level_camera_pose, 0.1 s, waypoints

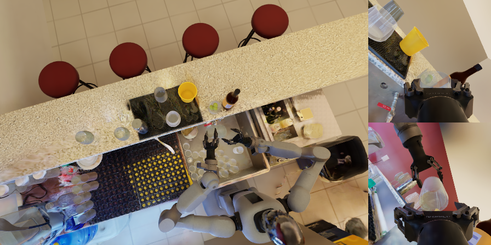R 269 1263 150, -89 -39 25, 46 -73 50, 101. L 166 1204 165, 6 15 99, 58 -81 9, 74. Camera 1949, 0 98 18, 100 0 0
R567816288411461525546427550101 L542801291506515599558419509074

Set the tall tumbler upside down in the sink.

R562814289411461525546427550101 L541801291505515599558419509032
